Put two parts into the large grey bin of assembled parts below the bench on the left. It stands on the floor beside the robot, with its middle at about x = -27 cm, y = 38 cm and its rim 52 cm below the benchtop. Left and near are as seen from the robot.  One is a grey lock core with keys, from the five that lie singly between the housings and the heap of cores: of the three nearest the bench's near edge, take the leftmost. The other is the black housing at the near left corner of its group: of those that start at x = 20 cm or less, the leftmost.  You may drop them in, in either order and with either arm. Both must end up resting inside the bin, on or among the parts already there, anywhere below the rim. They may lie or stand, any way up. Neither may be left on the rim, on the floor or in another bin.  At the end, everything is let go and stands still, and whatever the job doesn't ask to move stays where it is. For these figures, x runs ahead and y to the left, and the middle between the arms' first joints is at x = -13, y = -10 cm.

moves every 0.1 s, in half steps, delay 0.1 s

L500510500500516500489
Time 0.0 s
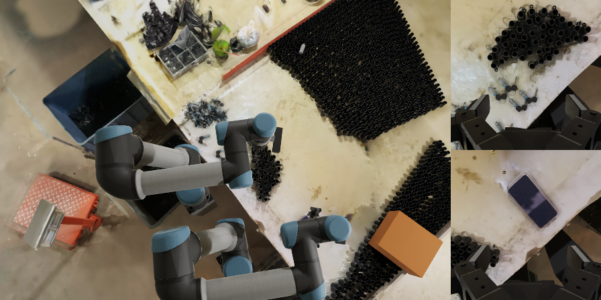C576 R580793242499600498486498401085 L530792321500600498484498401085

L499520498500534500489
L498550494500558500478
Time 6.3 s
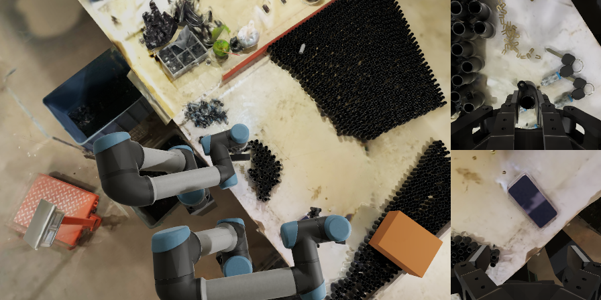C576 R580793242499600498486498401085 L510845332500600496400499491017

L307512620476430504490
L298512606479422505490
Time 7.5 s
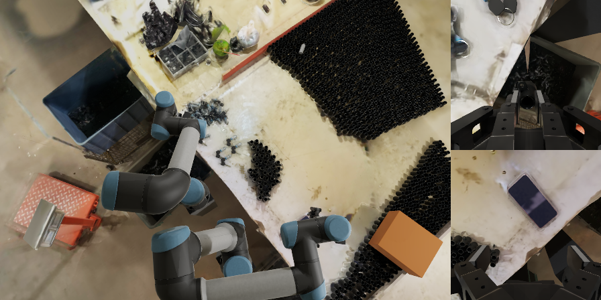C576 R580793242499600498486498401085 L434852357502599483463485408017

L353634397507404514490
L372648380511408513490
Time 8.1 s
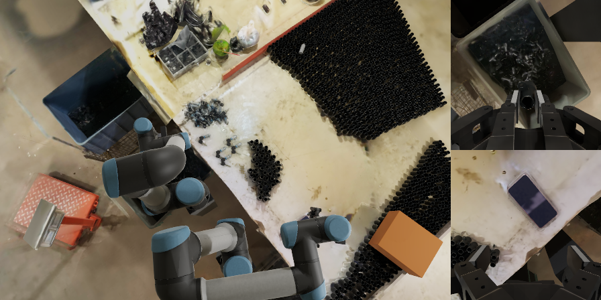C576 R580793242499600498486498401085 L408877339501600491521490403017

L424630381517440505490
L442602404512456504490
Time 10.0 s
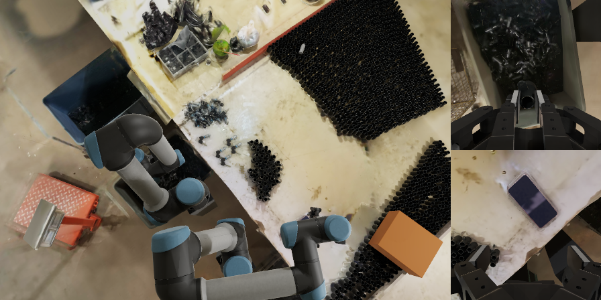C576 R580793242499600498486498401085 L396898321500600500551500414017

L499496503500500500519
L498498501500500500517
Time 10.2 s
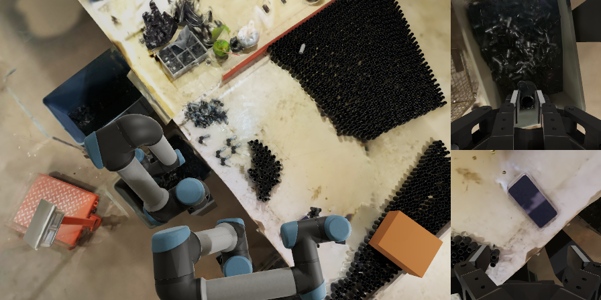C576 R580793242499600498486498401085 L396898321500600500551500414025

L499498503
hold
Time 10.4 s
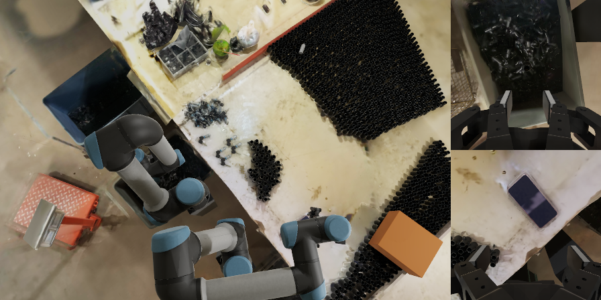C576 R580793242499600498486498401085 L396898320500600500551500414036

hold
hold
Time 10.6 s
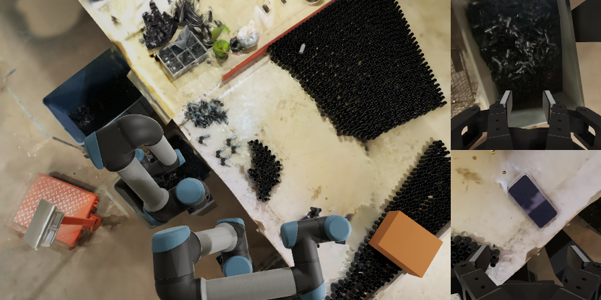C576 R580793242499600498486498401085 L396898320500600500551500414036

hold
L503492508
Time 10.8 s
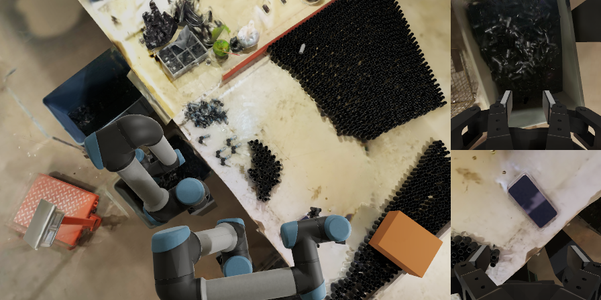C576 R580793242499600498486498401085 L396898321500600500551500414036

L509484514
L523464530
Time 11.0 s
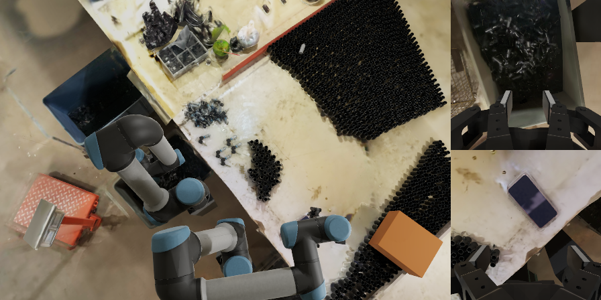C576 R580793242499600498486498401085 L396897321500600500551500414036

L536444547
L554416568500498500500
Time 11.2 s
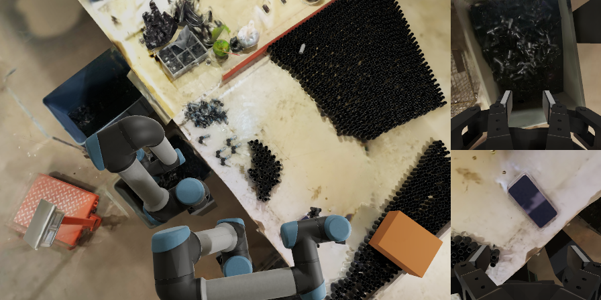C576 R580793242499600498486498401085 L397896323500600500551500414036

L571394585
L582376600
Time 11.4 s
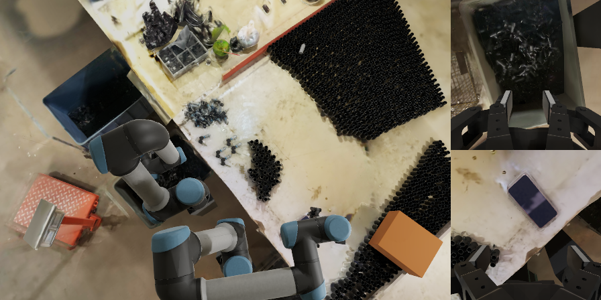C576 R580793242499600498486498401085 L400889328500600501551501414036

L592364610497496499500
L597358616
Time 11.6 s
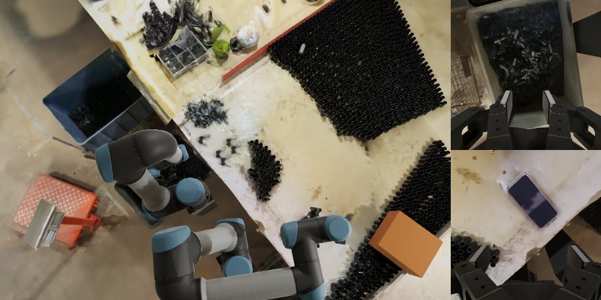C576 R580793242499600498486498401085 L404884333500600500551500414036

L599354618
L612358617500496500500
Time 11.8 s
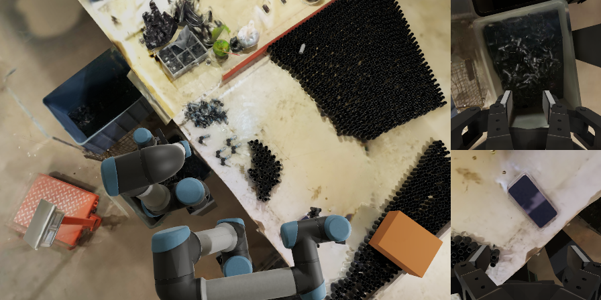C576 R580793242499600498486498401085 L410875340500600500552500415036

L623364613
L647386603
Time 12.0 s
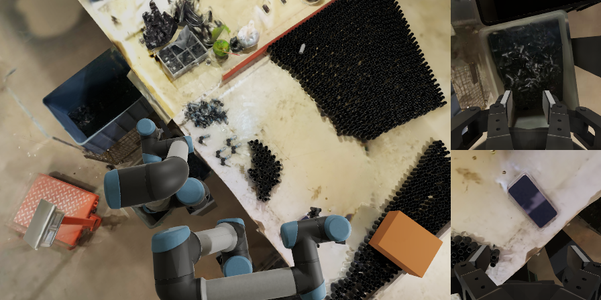C576 R580793242499600498486498401085 L416867347500600500553500415036

L664406592500496500500
L684436570
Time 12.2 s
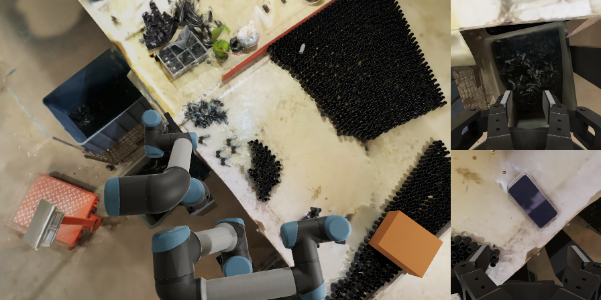C576 R580793242499600498486498401085 L424859354500600500553500415036

L699460552
L706480524
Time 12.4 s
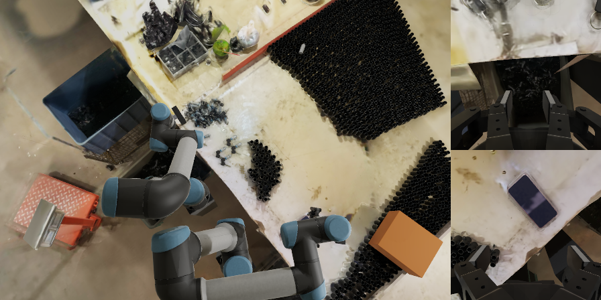C576 R580793242499600498486498401085 L435855359500600500554500416036

L709492502500496500500
L689500482
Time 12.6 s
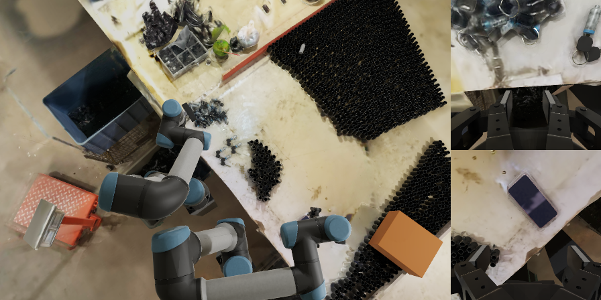C576 R580793242499600498486498401085 L447853361500600500554500416036

L666504466
L625506464
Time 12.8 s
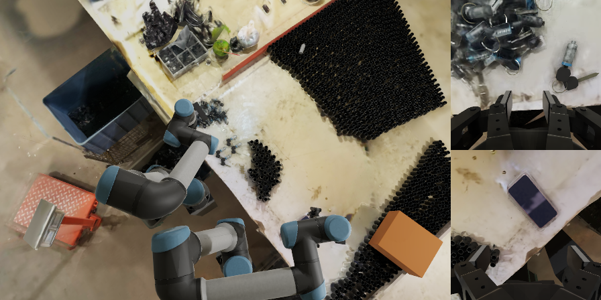C576 R580793242499600498486498401085 L459853361500600500555500417036

L592508465
L556506474
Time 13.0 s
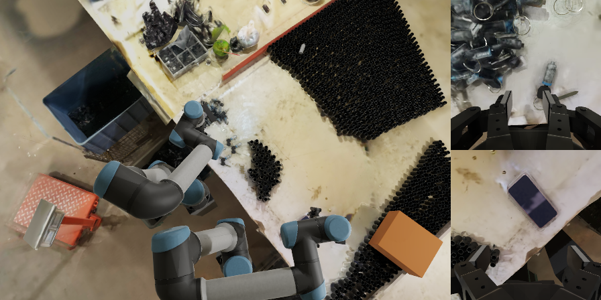C576 R580793242499600498486498401085 L468853359500600500555500417036

L532506482
L517506488
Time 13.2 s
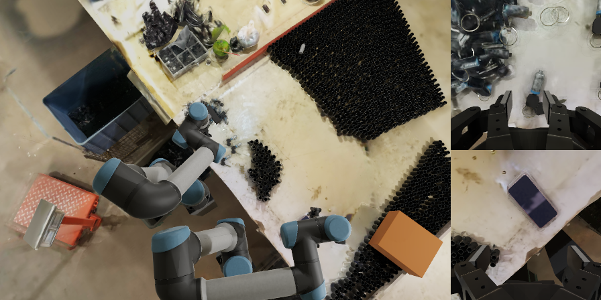C576 R580793242499600498486498401085 L472853357500600500556500417036

L506506492
L502506493
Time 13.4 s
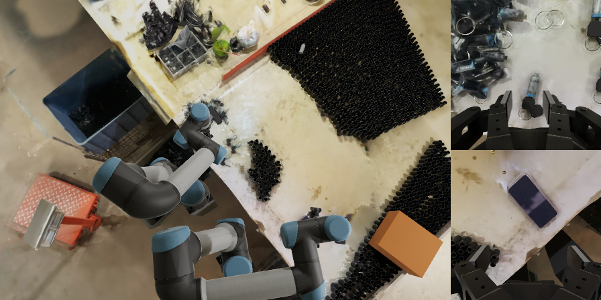C576 R580793242499600498486498401085 L473853357500600500556500417036

L501504496
L499504496
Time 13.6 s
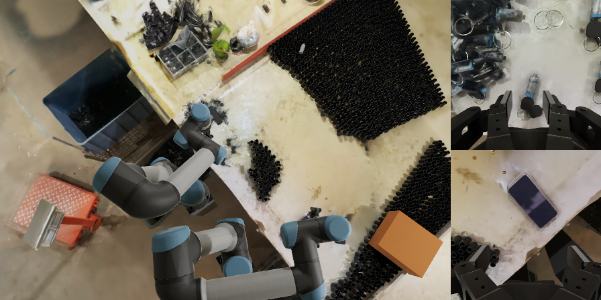C576 R580793242499600498486498401085 L474853356500600500556500417036

hold
hold
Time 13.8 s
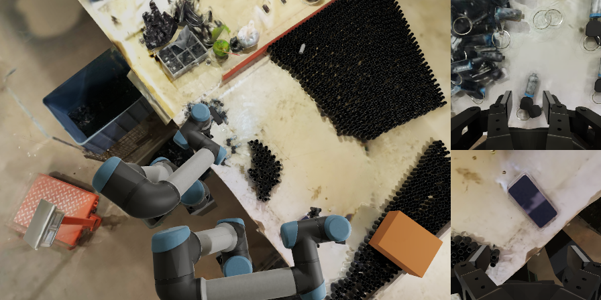C576 R580793242499600498486498401085 L474854356500600500556500417036

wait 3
L502506499500510500500
L504512494500522500500
L504526494500534500494
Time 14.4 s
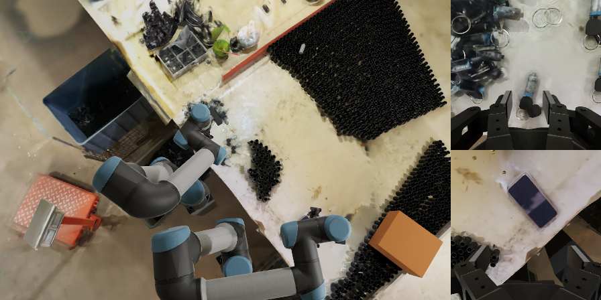C576 R580793242499600498486498401085 L473854356500600500555500416036

L506538492500544500494
L504546494500538500494
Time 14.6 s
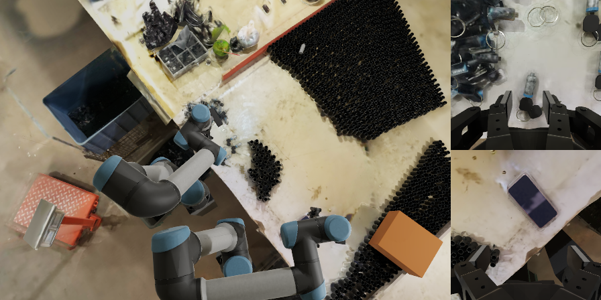C576 R580793242499600498486498401085 L474855356500600500549500413036

L503550497500530500490
L501546497500518500500
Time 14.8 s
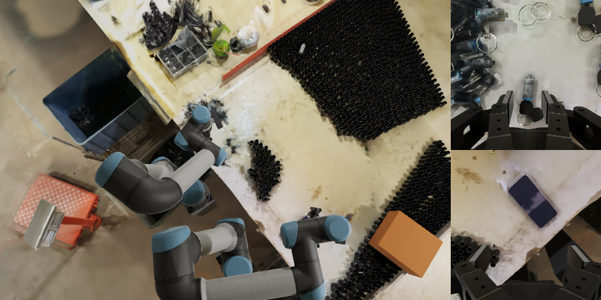C576 R580793242499600498486498401085 L474858355500600500541500409031

L502542499500510500500
L502528499
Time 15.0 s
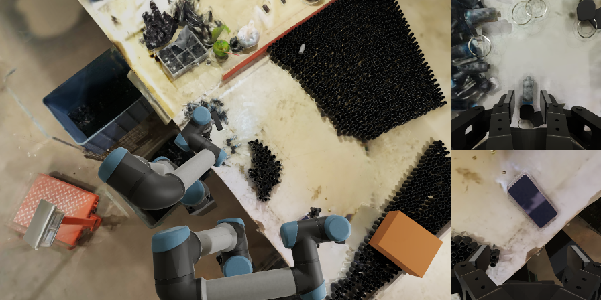C576 R580793242499600498486498401085 L474861355500600500537500407029

L502518499
L500510500500502500474
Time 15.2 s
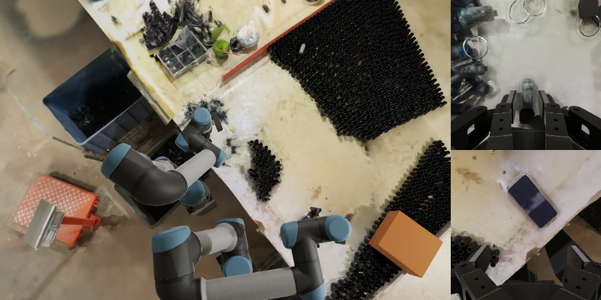C576 R580793242499600498486498401085 L474863355500600500536500407026

L500504500500500500474
L500502500500500500474
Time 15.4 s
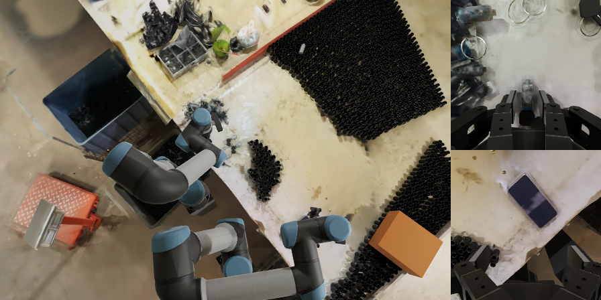C576 R580793242499600498486498401085 L474864355500600500536500407026

hold
L500500500500500500482
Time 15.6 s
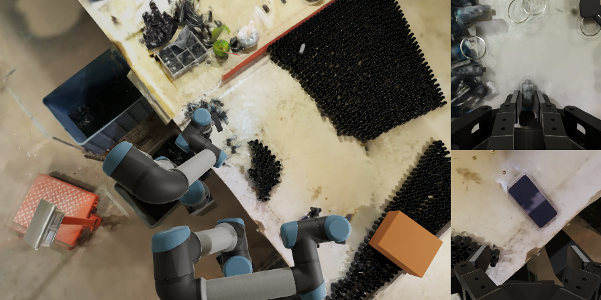C576 R580793242499600498486498401085 L474864355500600500536500407016

L500500500500500500487
L500500500500500500487
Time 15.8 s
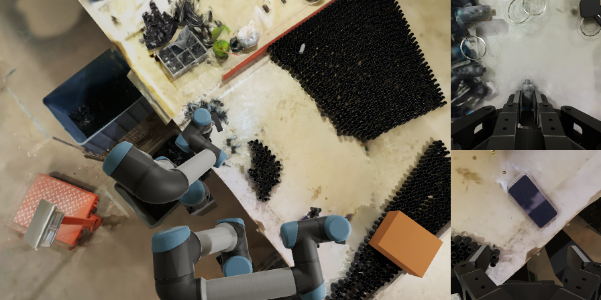C576 R580793242499600498486498401085 L474864355500600500536500407014

L500500500500500500487
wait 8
L500490500
L500478500
L487450500494500500490
L477422500489500500490
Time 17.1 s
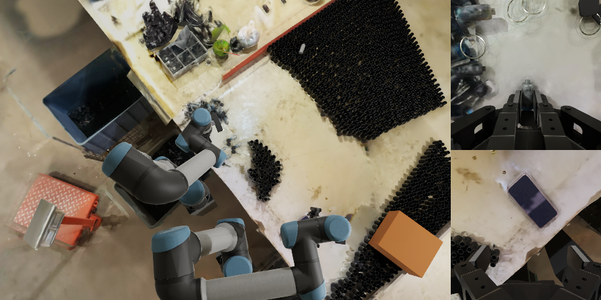C576 R580793242499600498486498401085 L474863355500600499536500407014

L427428503482498498490
L380440502480498497490
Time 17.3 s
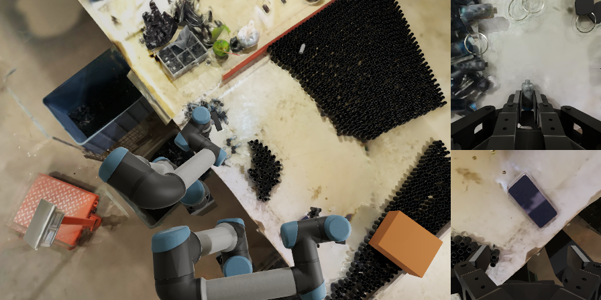C576 R580793242499600498486498401085 L473859354500600497536498407014

L337462503480496497490
L308480503482494498490
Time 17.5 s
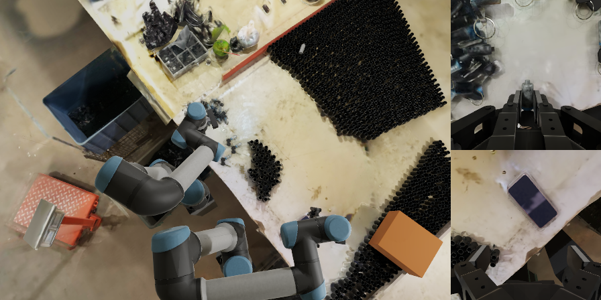C576 R580793242499600498486498401085 L466856355500600493536493407014

L294502493487492498490
L288520484491490499490
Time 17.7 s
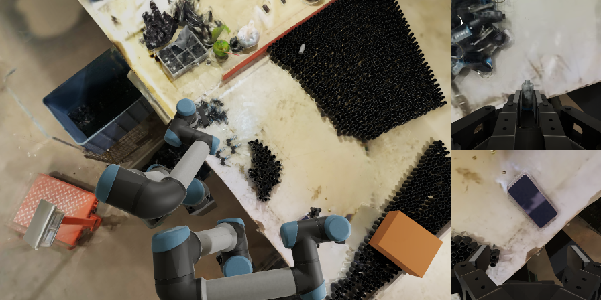C576 R580793242499600498486498401085 L455854355500599489537489408014

L296548464497490499490
L305570448500488500490
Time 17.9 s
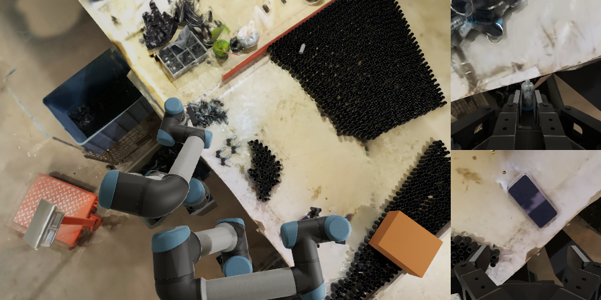C576 R580793242499600498486498401085 L443856354501599486539487409014

L326594428505488502490
L344614409508488504490
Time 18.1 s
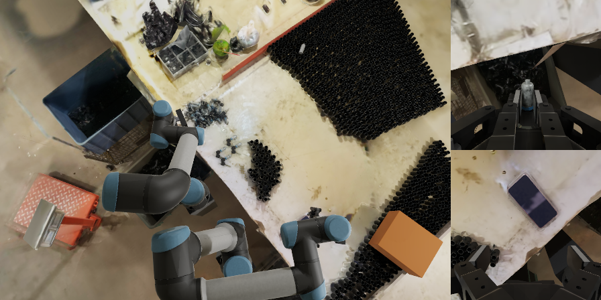C576 R580793242499600498486498401085 L431859351502599486541487410014

L363630394511488502490
L374640385514488504490
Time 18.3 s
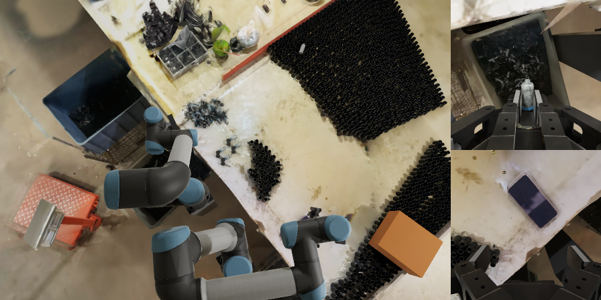C576 R580793242499600498486498401085 L421866347501599488543488410014

L384644382514488504490
L389644380516488503490
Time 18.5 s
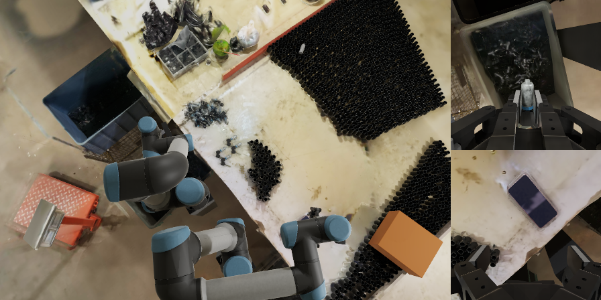C576 R580793242499600498486498401085 L413875340501600491545491411014

L401632389514490504490
L411618400513492502490
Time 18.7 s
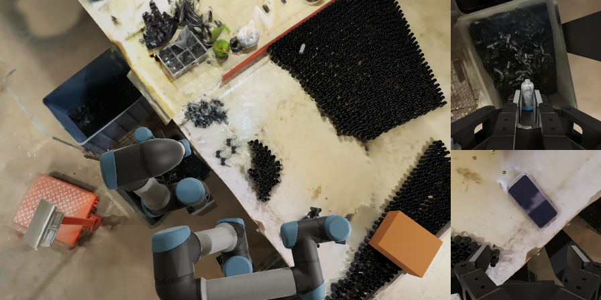C576 R580793242499600498486498401085 L407884333501600494547494412014

L431592420511494502490
L449570440509494501490
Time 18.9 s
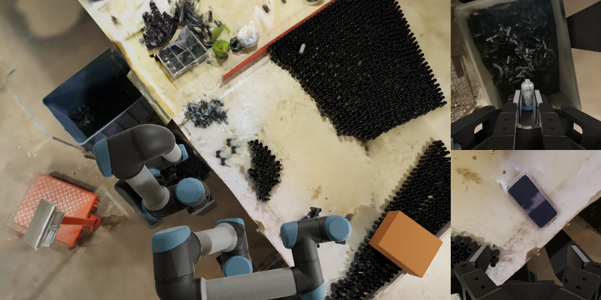C576 R580793242499600498486498401085 L400893326500600497549497413014

L467544461507496502490
L481526477
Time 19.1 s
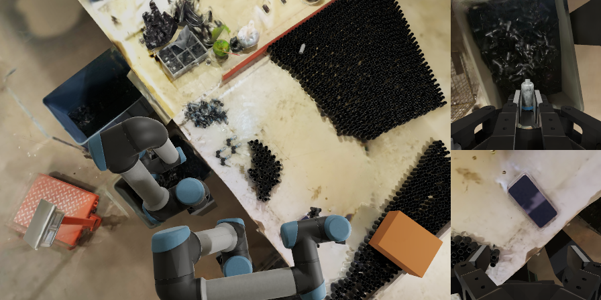C576 R580793242499600498486498401085 L398896323500600499550499413014

L489514487
L495506493
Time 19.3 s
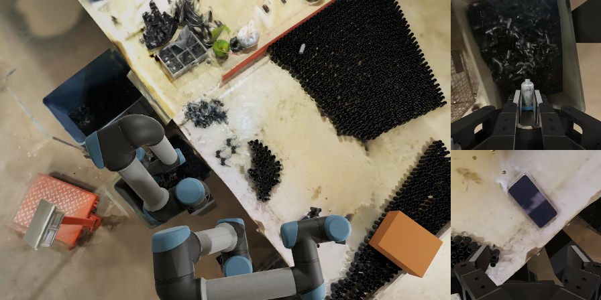C576 R580793242499600498486498401085 L396898321500600500550500414014

L497502497
hold
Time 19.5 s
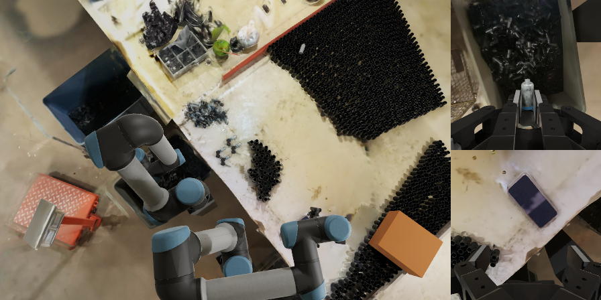C576 R580793242499600498486498401085 L396898321500600500550500414014

hold
hold
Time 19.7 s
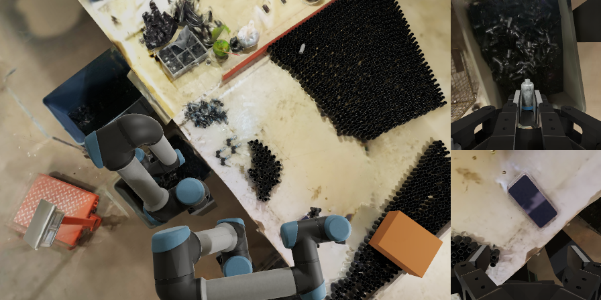C576 R580793242499600498486498401085 L396898321500600500551500414014

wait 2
L500498500500500500540
L500496500500500500540
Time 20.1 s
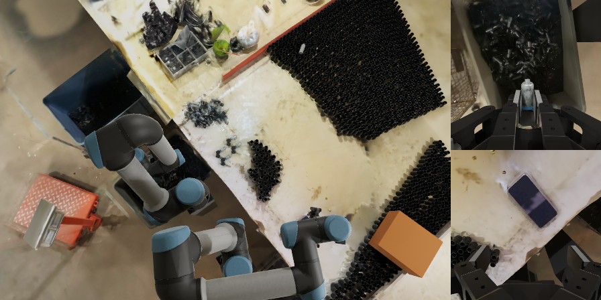C576 R580793242499600498486498401085 L396898321500600500551500414014

L500486500500500500540
L500476500500500500540
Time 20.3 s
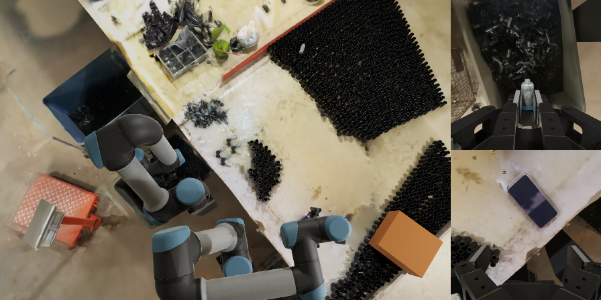C576 R580793242499600498486498401085 L396898321500600500551500414016

L500448500500500500540
L500422500500500500528
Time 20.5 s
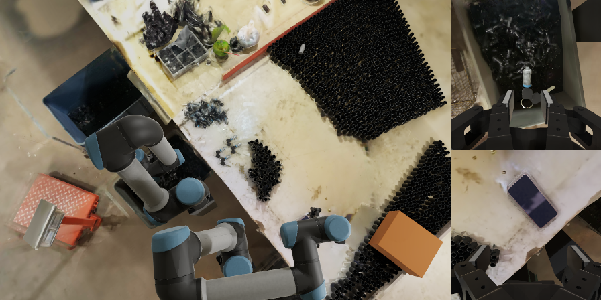C576 R580793242499600498486498401085 L396897321500600500551500414039

L500402500500500500515
L502388499500500500506
